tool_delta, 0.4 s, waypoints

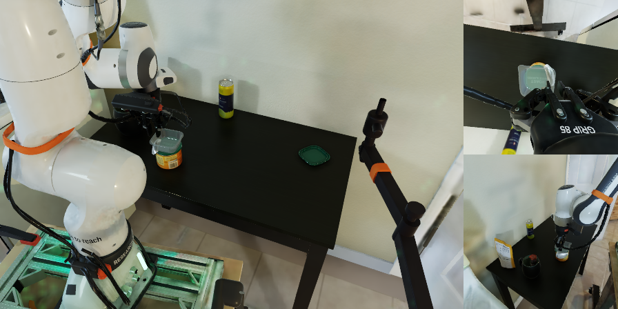R -239 679 869, 0 100 -1, -96 0 27, 26. Camera 792, 1 66 75, 100 -1 0

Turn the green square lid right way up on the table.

R499498489500500500499
